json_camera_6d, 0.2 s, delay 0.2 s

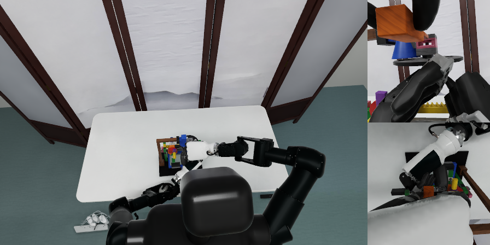R 39 155 1021, -9 34 94, -99 3 -11, 15, tips -18 143 184, -14 177 188, -25 143 149, -46 148 144, -68 151 138. L 28 113 1106, -21 -95 23, 96 -16 23, 15, tips 45 121 189, 45 179 194, 49 130 149, 69 134 140, 89 138 129. Camera 1182, -1 -57 -82
{"right": {"position": [0.039, 0.155, 1.021], "rotation": [0.071, 0.940, -0.334, -0.993, 0.035, -0.112], "gripper": 0.015, "thumb": [-0.018, 0.143, 0.184], "index": [-0.014, 0.177, 0.188], "middle": [-0.025, 0.143, 0.149], "ring": [-0.046, 0.148, 0.144], "little": [-0.068, 0.151, 0.138]}, "left": {"position": [0.028, 0.113, 1.106], "rotation": [0.185, -0.273, -0.944, 0.959, -0.160, 0.234], "gripper": 0.015, "thumb": [0.045, 0.121, 0.189], "index": [0.045, 0.179, 0.194], "middle": [0.049, 0.130, 0.149], "ring": [0.069, 0.134, 0.140], "little": [0.089, 0.138, 0.129]}}

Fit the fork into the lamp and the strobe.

{"right": {"position": [0.037, 0.148, 1.028], "rotation": [0.081, 0.940, -0.331, -0.993, 0.046, -0.113], "gripper": 0.000, "thumb": [-0.018, 0.143, 0.184], "index": [-0.014, 0.177, 0.188], "middle": [-0.025, 0.143, 0.149], "ring": [-0.046, 0.148, 0.144], "little": [-0.068, 0.151, 0.138]}, "left": {"position": [0.028, 0.112, 1.105], "rotation": [0.185, -0.273, -0.944, 0.959, -0.159, 0.234], "gripper": 0.000, "thumb": [0.045, 0.121, 0.189], "index": [0.045, 0.179, 0.194], "middle": [0.049, 0.130, 0.148], "ring": [0.069, 0.134, 0.140], "little": [0.089, 0.138, 0.129]}}
